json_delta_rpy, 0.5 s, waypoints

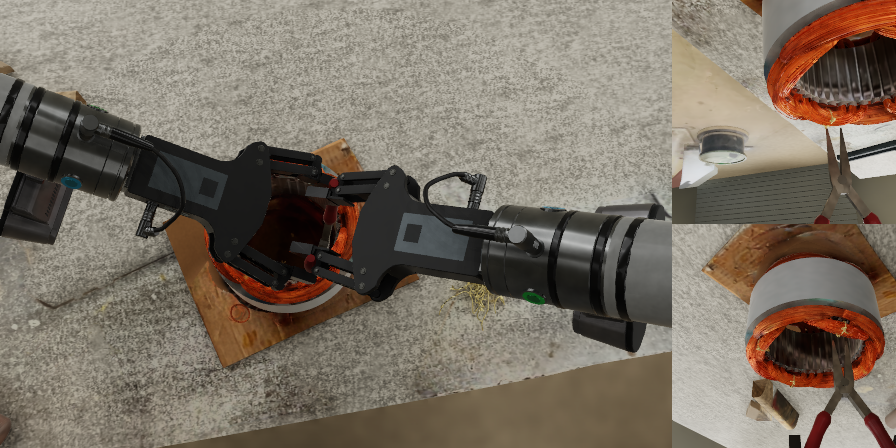R 344 13 231, 31 78 -54, -94 35 -4, 35. L 347 21 210, -32 -87 -38, 93 -36 3, 65. Camera 215 13 777, 23 -2 -97, -8 -100 0

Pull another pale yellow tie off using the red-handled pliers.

{"right": {"position": {"x": -0.1, "y": -1.1, "z": -6.1}, "rotation": {"roll": -0.3, "pitch": 0.4, "yaw": -0.3}, "grip": 0.63}, "left": {"position": {"x": -0.1, "y": -0.1, "z": -4.3}, "grip": 0.83}}
